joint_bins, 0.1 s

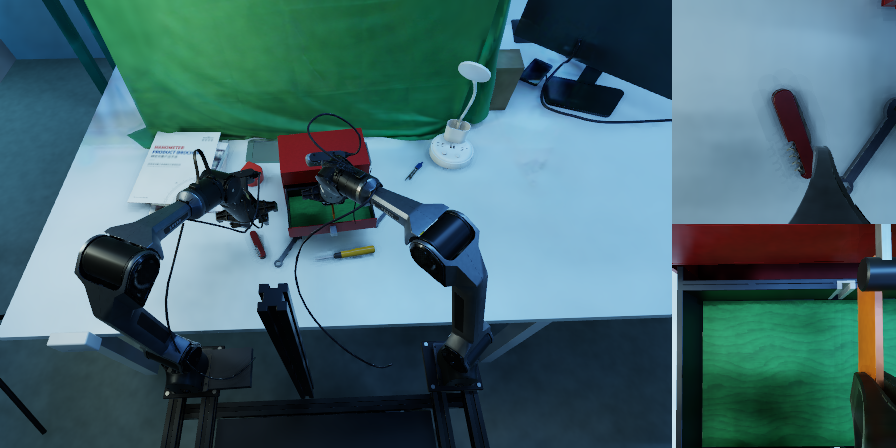R joints 43 110 -89 -17 54 43, 376 -26 133, 41 4 -91, 11 -99 1, 4. L joints -25 91 -62 -2 48 -27, 323 164 110, 23 -14 -96, 10 -98 17, 41. Camera -199 -25 914, 54 -1 -84, -2 -100 0

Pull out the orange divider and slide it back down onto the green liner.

128 128 130 128 127 129 0 128 138 122 131 135 112 106
